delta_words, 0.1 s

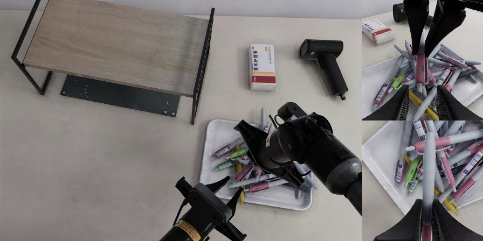R 157 750 212, -15 98 15, 70 21 -68, 9. L 101 756 151, 65 35 68, 72 -1 -69, 27. Camera 877, 0 93 37, 100 0 0

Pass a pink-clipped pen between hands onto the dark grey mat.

R tipaway 0 close 9 L right 17 away 20 tipaway 1 close 1
